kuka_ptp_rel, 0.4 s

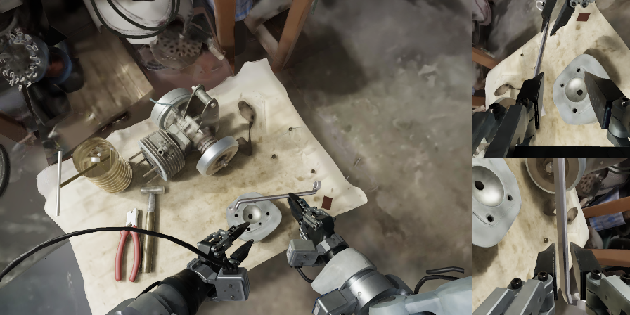R joints 31 66 -94 105 82 -42 58, 619 -46 128, 87 2 -49, 47 -29 83, 15. L joints 18 -54 1 -81 1 -10 72, 592 74 172, 24 -78 -58, -79 19 -59, 37. Camera 551 120 767, 30 -15 -94, -44 -90 0

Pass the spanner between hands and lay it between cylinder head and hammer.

R: PTP_REL {A1 0.09, A2 4.20, A3 -1.73, A4 0.96, A5 6.94, A6 2.34, A7 8.97}
R: GRIP(0.0)
L: PTP_REL {A1 -7.38, A2 -2.19, A3 7.62, A4 5.60, A5 -0.80, A6 -5.30, A7 2.40}
L: GRIP(36.0)
